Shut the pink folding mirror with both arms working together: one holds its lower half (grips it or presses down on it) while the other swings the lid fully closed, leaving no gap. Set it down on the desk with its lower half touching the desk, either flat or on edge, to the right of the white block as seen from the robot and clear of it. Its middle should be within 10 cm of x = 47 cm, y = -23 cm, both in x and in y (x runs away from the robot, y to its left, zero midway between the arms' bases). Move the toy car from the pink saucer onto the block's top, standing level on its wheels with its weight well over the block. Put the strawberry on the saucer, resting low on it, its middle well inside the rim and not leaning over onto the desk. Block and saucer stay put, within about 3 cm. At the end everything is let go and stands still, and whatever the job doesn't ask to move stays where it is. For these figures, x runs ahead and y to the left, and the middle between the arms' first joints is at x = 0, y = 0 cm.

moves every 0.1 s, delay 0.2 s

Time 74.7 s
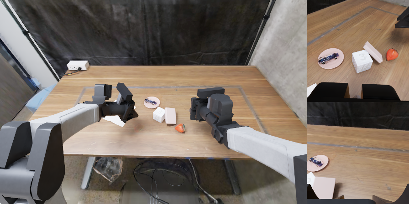C546 R547630360488539591599501513053 L478637358575551542551495414000

R492507498495497506500
R484515495490494510507
R478521493485492515507
R474523492482490518509
R471519492482490520500
R470517492482489521509
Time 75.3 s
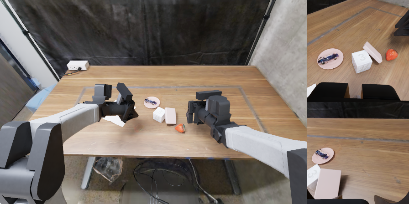C546 R543637358479547586598510518060 L478637357575551542551495414000

R468517491481489521506
R471514492483490519506
R475510493486492517500
R481503495490494514500
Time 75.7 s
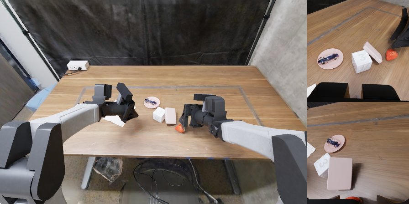C546 R535646355462558572592531524069 L478637357575551542551495414000

R486497499494496511500
R491492503497498508500
R495489506500499505500
R497489507501500504500
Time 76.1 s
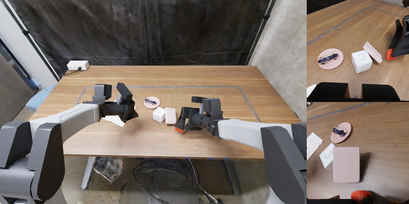C546 R530651352451561563586544525071 L478637357575551542551495414000

R498490507501501503500
R499490507
R499492507
R500494505
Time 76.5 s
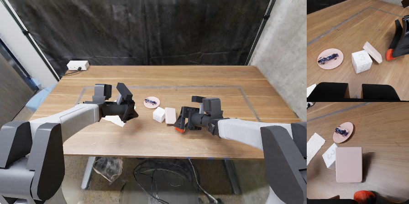C546 R529650352449560562585546525071 L478637357575551542551495414000

R500498501
hold
hold
hold
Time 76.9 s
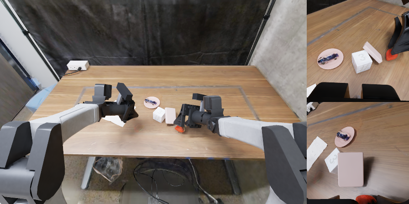C546 R529648354449558563585547525071 L478637357575551542551495414000

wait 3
R498500505
R497500511
R492499516
R487498519502499500500
R483498516
R479500512503500500500
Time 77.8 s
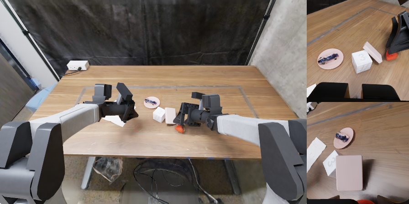C546 R529648357449559563584548524071 L478637357575551542551495414000

R480501509
R483500509503501500500
R491497511504501499500
R496494512505502499500
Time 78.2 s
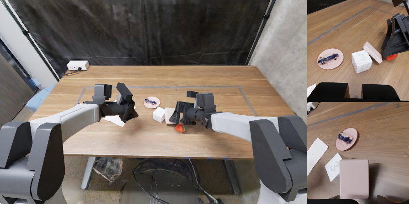C546 R524650359448559561584548525071 L478637357575551542551495414000

R497492511505501499500
R497493509505501500500
R497493508504501500500
R497494508504501500500
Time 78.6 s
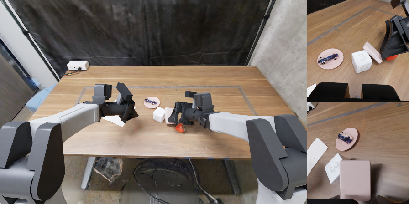C546 R523650359448559562584548525071 L478637357575551542551495414000

R497495507504501500500
R497496505
R498498503
hold
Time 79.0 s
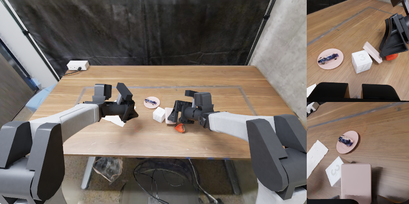C546 R522649361449557564584547525071 L478637357575551542551495414000

hold
hold
R501502499
hold
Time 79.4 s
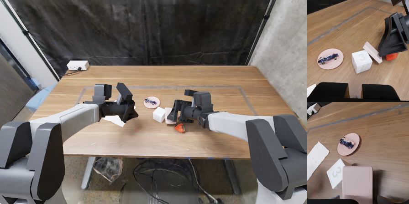C546 R522649362449556565584547526071 L478637357575551542551495414000

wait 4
R498503502
R495505504
R493507507
R490505510
R489502510
R490501510
R494498507
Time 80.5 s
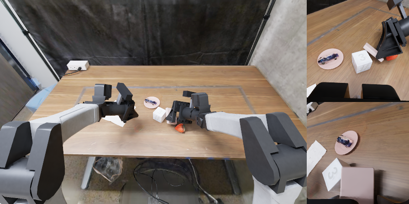C546 R521652363449558564584547525071 L478637357575551542551495414000

R496496505
R497496503
R497496503
R497497502
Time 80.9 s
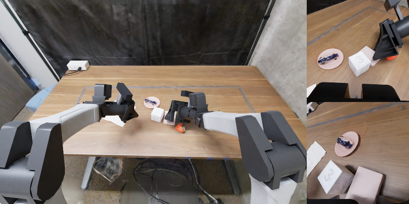C546 R519653365449557564584547525071 L478637357575551542551495414000

R497497502
R498498501
hold
hold
